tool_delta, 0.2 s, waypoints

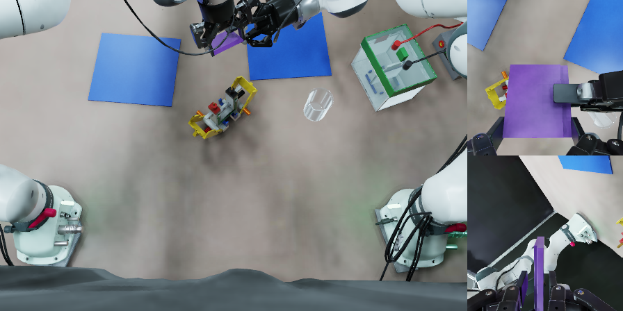R 7 853 578, -89 8 -45, 34 77 -54, 29. L -10 833 540, 15 98 -10, 89 -9 45, 80. Camera 1146, 1 96 29, 100 -1 0

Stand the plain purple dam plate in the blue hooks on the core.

R500500500500500500497 L500500500500500500460
